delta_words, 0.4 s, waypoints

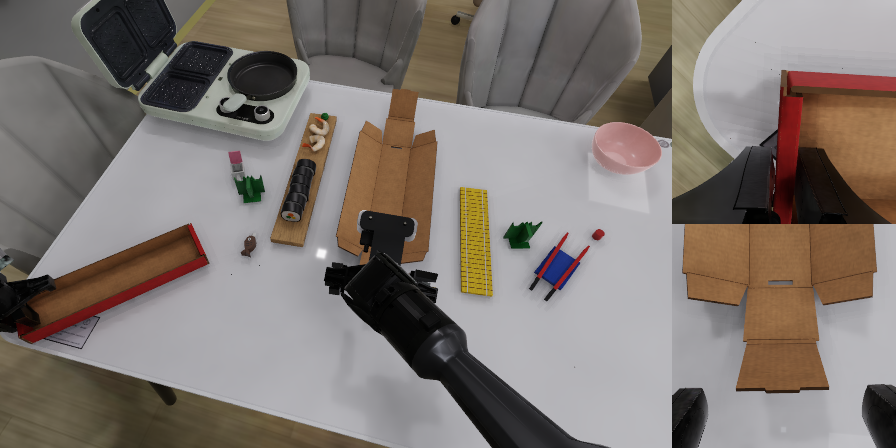R 63 589 286, 10 87 49, 98 0 -19, 83. L -515 660 244, -1 100 1, 87 0 50, 9. Camera 695, 0 83 55, 100 0 0

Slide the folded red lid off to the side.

R right 0 tipaway 0 open 1 L left 3 down 9 near 1 ccw 3 tipright 1 close 9
